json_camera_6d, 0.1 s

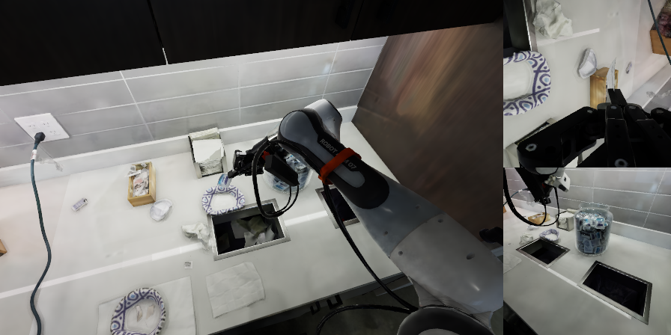R -61 21 720, -76 49 43, -62 -38 -69, 1. Camera 855, 0 -61 -79
{"arm": {"position": [-0.061, 0.021, 0.720], "rotation": [0.173, 0.789, -0.589, -0.623, -0.376, -0.686], "gripper": 0.001}}

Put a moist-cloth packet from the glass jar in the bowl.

{"arm": {"position": [-0.096, 0.051, 0.722], "rotation": [0.268, 0.773, -0.575, -0.637, -0.306, -0.707], "gripper": 0.000}}
